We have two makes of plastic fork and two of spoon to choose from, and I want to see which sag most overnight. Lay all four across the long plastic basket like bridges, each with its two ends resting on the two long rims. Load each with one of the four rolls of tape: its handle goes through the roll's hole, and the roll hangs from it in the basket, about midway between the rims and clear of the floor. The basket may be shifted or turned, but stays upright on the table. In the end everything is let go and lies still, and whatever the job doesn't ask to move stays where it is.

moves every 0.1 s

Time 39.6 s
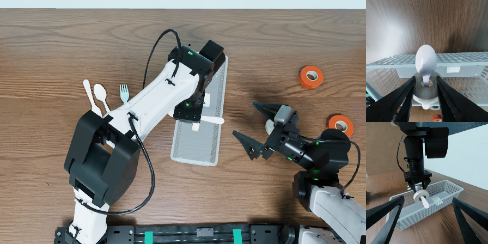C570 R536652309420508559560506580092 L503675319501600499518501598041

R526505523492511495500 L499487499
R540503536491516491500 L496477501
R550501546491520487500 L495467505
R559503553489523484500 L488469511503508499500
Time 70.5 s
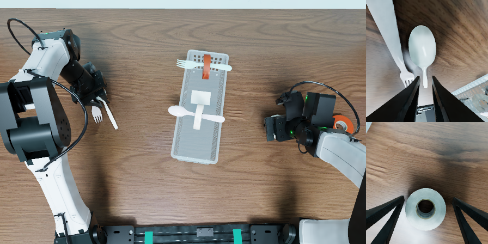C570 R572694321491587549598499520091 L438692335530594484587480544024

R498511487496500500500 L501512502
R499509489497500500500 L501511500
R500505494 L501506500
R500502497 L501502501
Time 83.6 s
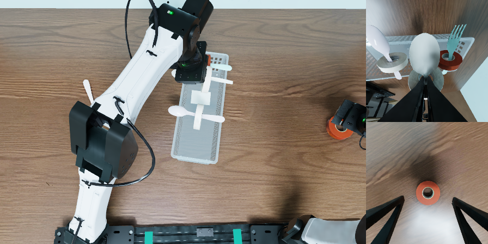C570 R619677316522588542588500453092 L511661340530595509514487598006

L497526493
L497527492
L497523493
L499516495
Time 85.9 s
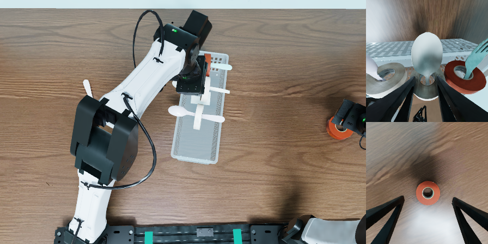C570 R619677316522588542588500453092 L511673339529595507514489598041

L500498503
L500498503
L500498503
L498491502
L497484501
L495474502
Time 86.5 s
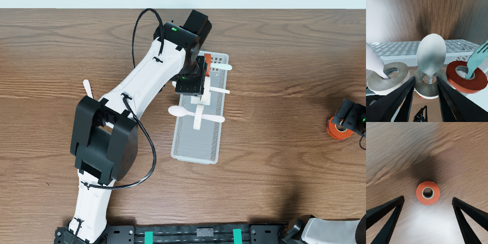C570 R619677316522588542588500453092 L510673338528596505514491599041

L494466503503500498500
L489470504505503499500
L483476505507505501500
L465484505509511505500
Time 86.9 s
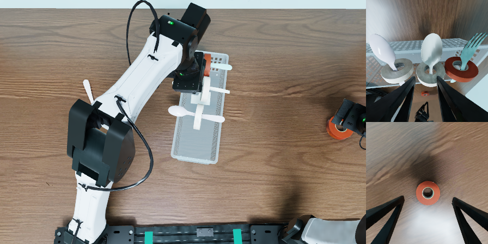C570 R619677316522588542588500453092 L508666337527596505517490598041

L449492503510516510500
L429500499511524516505
L417504498512529521505
L411505499514533523505
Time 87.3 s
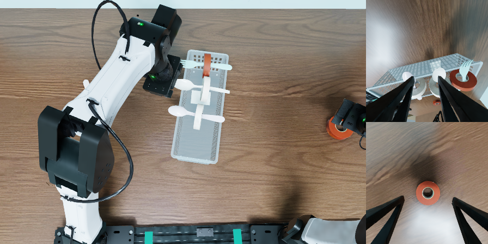C570 R619677316522588542588500453092 L487666335515598508537487592046

L409504500515536524500
L408504498514537525500
L407505497513538527500
L409506495512538527500
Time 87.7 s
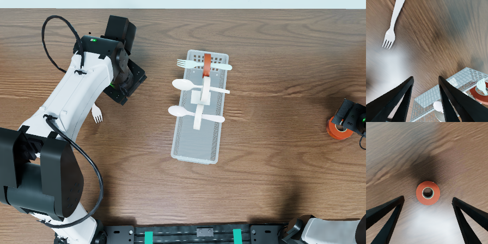C570 R619677316522588542588500453092 L463668335501598520563484576048

L411506493510537528500
L423509493508534525500
L435512493505530523500
L456520493502523518500
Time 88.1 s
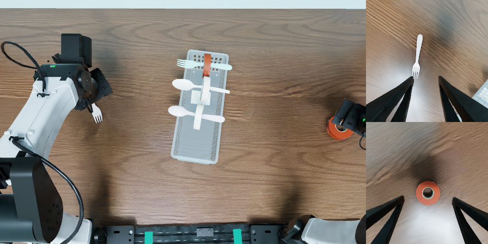C570 R619677316522588542588500453092 L436672334487593535586493550048

L470526493500517513500
L483520494499511508500
L489513495498507506500
L492506498499504504500
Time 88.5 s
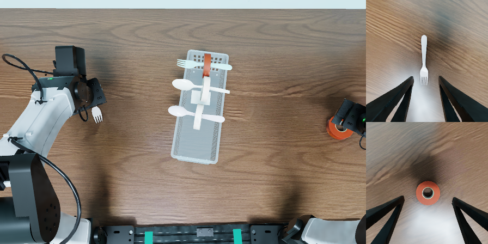C570 R619677316522588542588500453092 L432677333485592537592499540048

L493504499500502503500
L493504498
L493505498
L493504498
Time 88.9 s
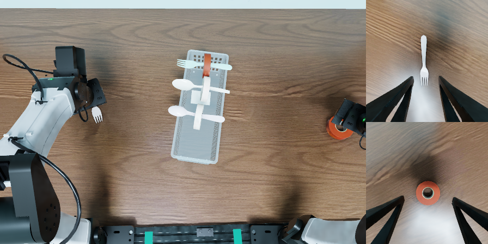C570 R619677316522588542588500453092 L432677333485592537592499539048

L493504498
L494503498
L496501499
L498501500
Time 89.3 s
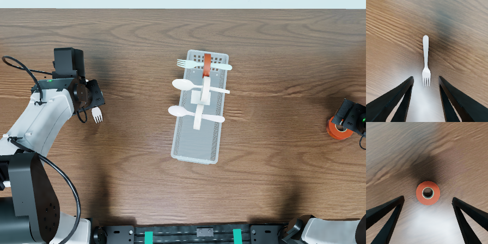C570 R619677316522588542588500453092 L430678332484591537592501539048

hold
hold
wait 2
R499506500 L498505504500500500495
R499511499 L496510508500500500495
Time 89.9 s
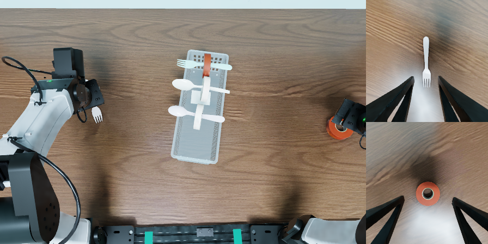C570 R619677317523587543588500453092 L430678333483591539592500539045

R497525498 L493523512499500500491
R494539495497500502500 L492536514497500499494
R491550490495500503500 L495542509496500499500
R490552488495500503500 L499542503497501499500
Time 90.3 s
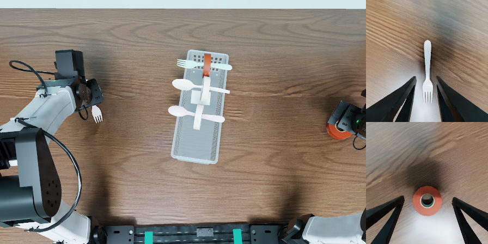C570 R621685319524586545588500453092 L427687338482590539592501540038

R493542492495500503500 L502534502497501499500
R495534495495500503500 L502529503496501499500
R495522495497500502500 L502519503497501499500
R495513494 L502511503
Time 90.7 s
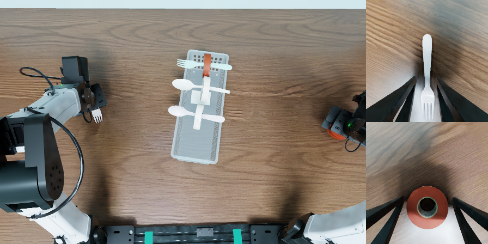C570 R621693320523587543588500453092 L427694338482591537592501540038

R494508493 L502505503
R493509492497500502500 L502504503
R493509492497500502500 L502504503
R493509492497500501500 L502504502
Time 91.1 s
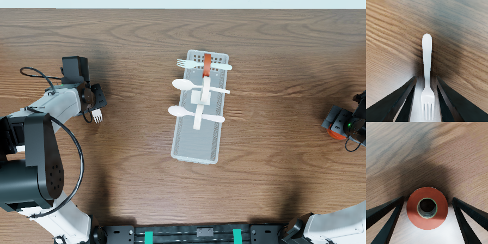C570 R621694319523587543588500453092 L427695338483591537592502539038

R493509492497500501500 L502503503
R495506495 L502500504
R498502498 L502498504
L502498504
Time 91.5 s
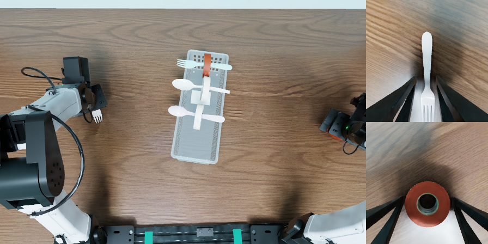C570 R620695318523588541588500453092 L427696338483592536592502539038

L502498503
L502499502
hold
hold
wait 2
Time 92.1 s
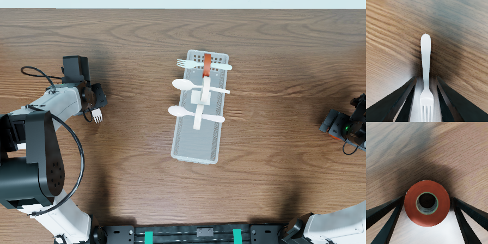C570 R620696317523588541588499452092 L427695339483591537592501539038

R500499501500500500460 L500500500500500500461
R500499501500500500460 L500500500500500500461
R500499501500500500478 L500500500500499500487
R500499501501500500477 L500500500500500500491
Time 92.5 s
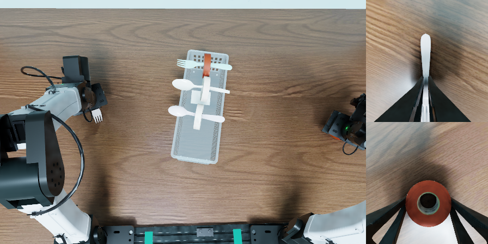C570 R620696317523588541588499452074 L427695339483591537592501539009

R500499501501500500477 L499500500500500500491
L499500500500500500491
R499492501501499500490 L500492500
R498485501 L501485499
R491473499504495502490 L505470497501504499491
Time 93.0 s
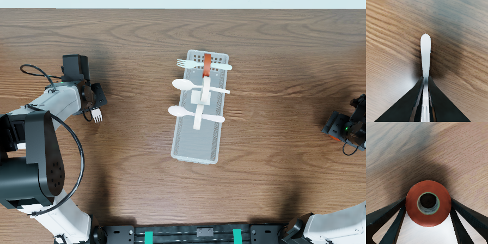C570 R619695316522589539588500452074 L427695338484592535592502539009

R485462500507491502490 L509456496504508498491
R474457502514484502490 L519447494508516496491
R462459499518478504490 L527444494512524495491
R444463493520470508490 L539457484512534493491
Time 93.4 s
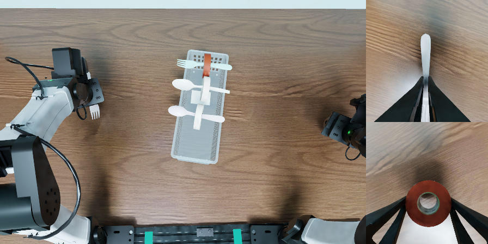C570 R610685314513585550593507464074 L432680337493590544597496525009

R431461491523464510490 L550474471510542492491
R423455490527459511490 L560485462509550491491
R418451489530456512490 L567484462512555489491
R415449488532454512490 L571480462514559488491
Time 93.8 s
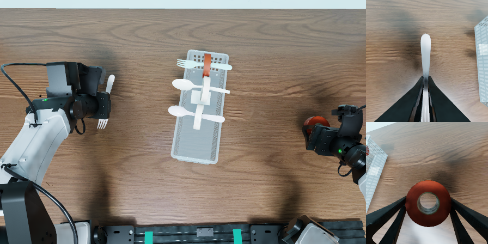C570 R588674309482572567597523502074 L447674328522585548597486479009

R413448486533453513490 L573478460515560487491
R412447485534453513490 L573479457515561487491
R409446482534453514490 L573478455516561486491
R409447478534453515490 L571477455518561485491
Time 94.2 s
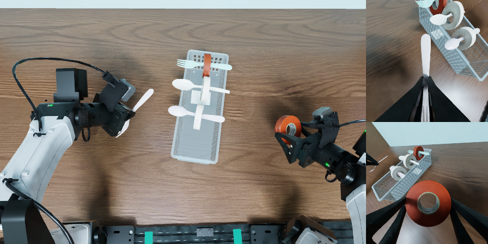C570 R562662305444547568583525550074 L467669317557575532567480428009

R411447475532454516490 L570473457519560484491
R417450473528457516490 L565471463520557484491
R423455469522459517490 L561472467520554483491
R437465470513466515490 L551476471518546484491
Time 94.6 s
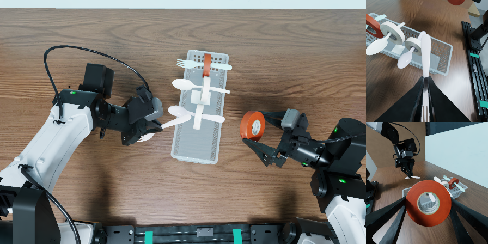C570 R536646301414517548549501587074 L487663305577564500514484402009

R449475471504471513490 L543479475517540485491
R464486478498479509490 L532482482514530487491
R475492483496484507490 L524485486511522489491
R487496489496490504490 L515489491507513492491
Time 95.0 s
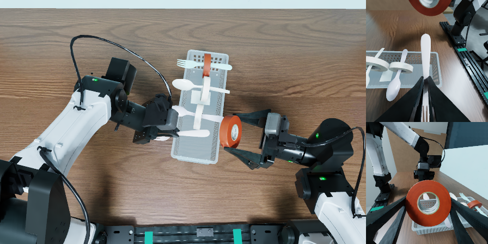C570 R524640296405506530530498595074 L496660301580559484484495401009

R493499492496494503490 L509492493504508494491
R497499494497496501490 L506494494502505495491
R498500495498496501490 L505495494500503496491
R499499495499497501490 L504494494499502496491
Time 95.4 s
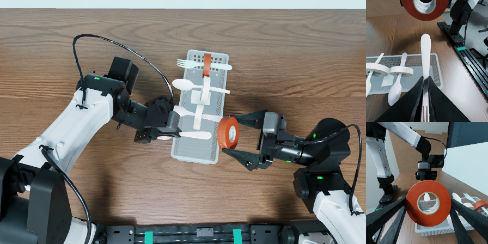C570 R523640295404506527527502596074 L497659300580557482479499402009

R499497495501497501490 L504495494499502497491
R499499496 L504495496499501497491
R499499497 L503497498
L501498498
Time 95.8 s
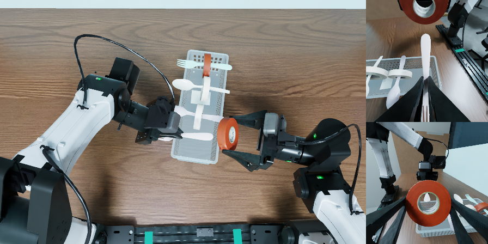C570 R523639294403505524525502597074 L498658299581555481478499403009

hold
hold
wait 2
R497506500
R493512500
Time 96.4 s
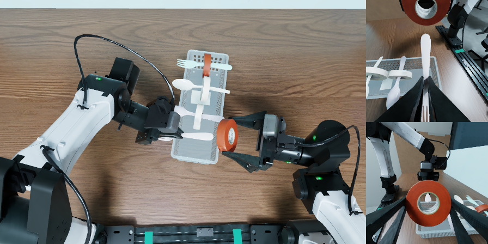C570 R522640293403504523523499597074 L498658299582555481478499403009

R491518501
R491522504496502499490
R495515507496504499490
R499509508497504499490
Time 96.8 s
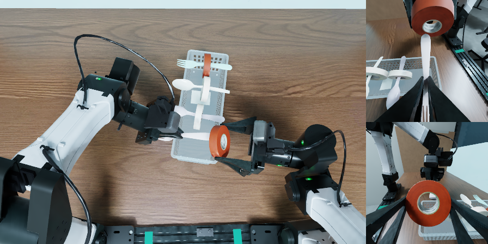C570 R519645292402504520520501598074 L498658299582555481478499403009

R501503508499504500490
R501503507499504500490
R501504506498504499490
R501504506498503499490
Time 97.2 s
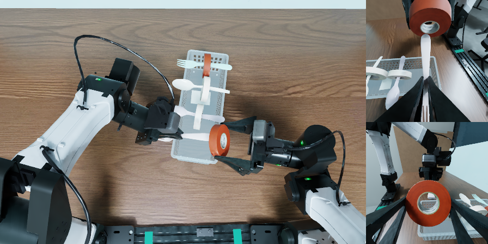C570 R519645292403505522522502598074 L498658299582555481478499403009

R501501505
R501499503
R501499502
R500499502
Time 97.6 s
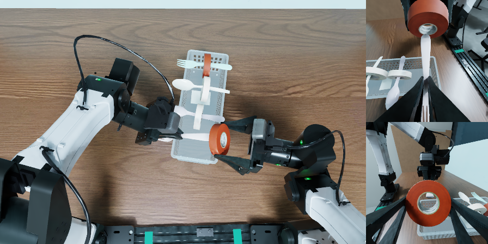C570 R519646293403505523523503597074 L498658299582555481478499403009

R500499501
R500498501
R500498501
R500498501
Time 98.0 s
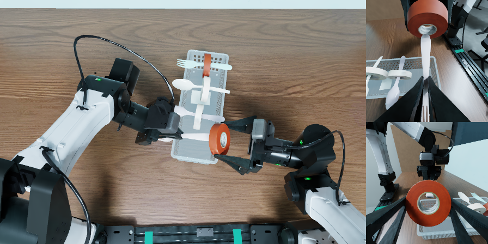C570 R519646293403505523523503597074 L498658299582555481478499403009

R500498501
R500498501
R500498501
R500498501
R501498502
R501499502
R500500502
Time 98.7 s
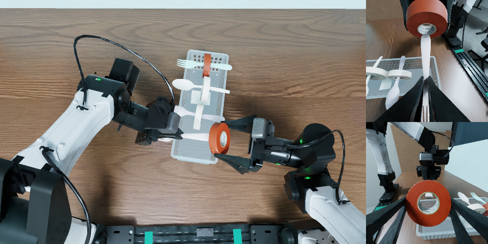C570 R519646294403506523523503597074 L498658299581555481478499403009

R499501502
R497501502
R495501502
R494502503
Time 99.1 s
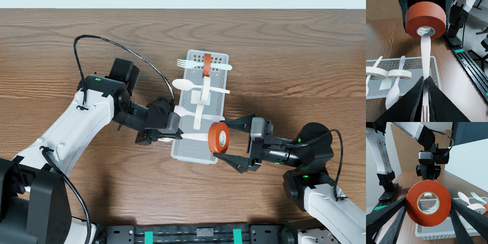C570 R518647294403505523523502597074 L498658299581555481478499403009

R493503502
R492504503
R491505502
R486509503
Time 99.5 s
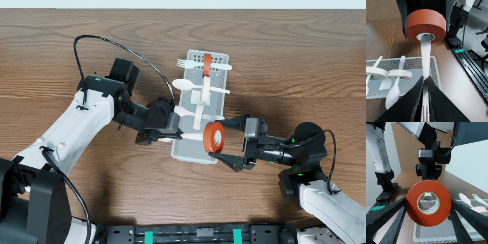C570 R515648295403505522522499598074 L498658299581555481478499403009

R482512504
R479517506496502500490
R477519507496503500490
R476520508496504500490
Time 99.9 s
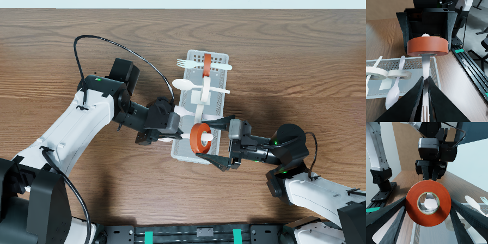C570 R508653296402505520520499598074 L498658299581555481478499403009

R477519509496504500490
R483514509496504500490
R488510508497504500490
R494505505498503501490
